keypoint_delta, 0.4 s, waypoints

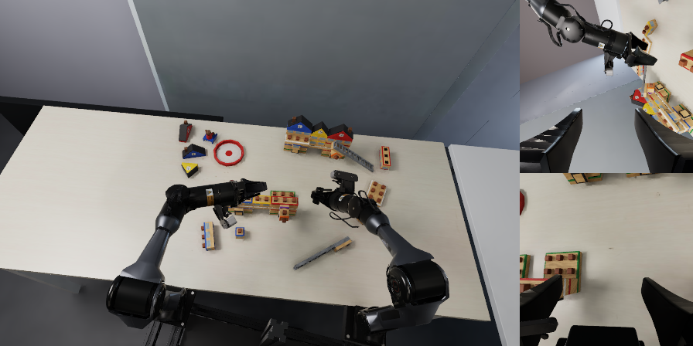R 253 927 463, -20 81 55, 95 29 -9, 91. L 15 754 398, 95 17 27, -24 93 26, 56. Camera 1056, 2 86 51, 100 -3 0

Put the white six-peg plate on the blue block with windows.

R620537523612493557565452514 L500500500499504501502496499
